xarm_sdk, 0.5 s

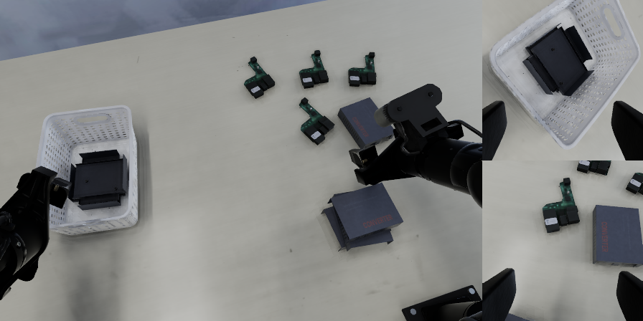R 283 -261 139, 64 8 -76, 19 -98 6, 76. L 285 231 169, 63 -10 -77, 58 -60 55, 79. Camera 66 21 620, 45 -12 -88, -25 -97 0
right.set_servo_cartesian([282.6, -260.6, 139.0, 175.5, -40.1, 14.1])
right.set_gripper_position(650)
left.set_servo_cartesian([284.7, 231.1, 169.5, 144.5, -19.0, 56.7])
left.set_gripper_position(672)

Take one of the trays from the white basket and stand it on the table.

right.set_servo_cartesian([356.7, -249.3, 106.7, 176.3, -13.5, 21.8])
left.set_servo_cartesian([361.3, 176.9, 146.8, 168.0, 3.9, 77.8])
left.set_gripper_position(676)
